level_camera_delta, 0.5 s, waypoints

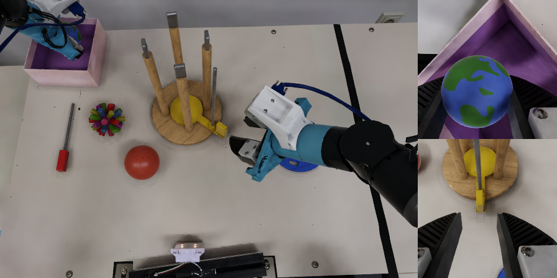R 70 523 199, -54 74 40, 59 -1 81, 40. L -331 569 447, -1 90 43, 72 31 -63, 54. Camera 622, 1 94 33, 100 -1 0

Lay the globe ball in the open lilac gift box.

R500500500500500500501 L501510500499500500515
